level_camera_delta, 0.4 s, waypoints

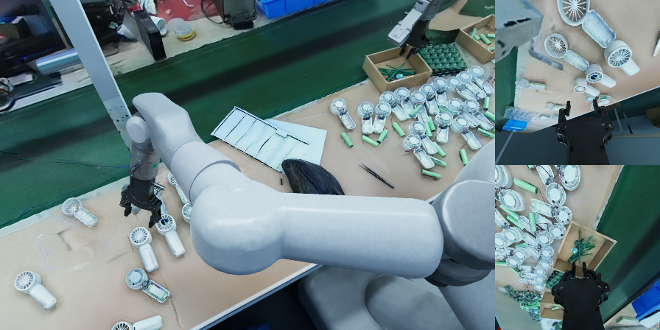R 483 795 871, 1 100 -1, -73 2 68, 17. L -253 794 335, -25 90 -36, 91 8 -41, 57. Camera 903, 0 86 51, 100 0 0

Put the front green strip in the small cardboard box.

R497476501501500501501 L500500500500500500501
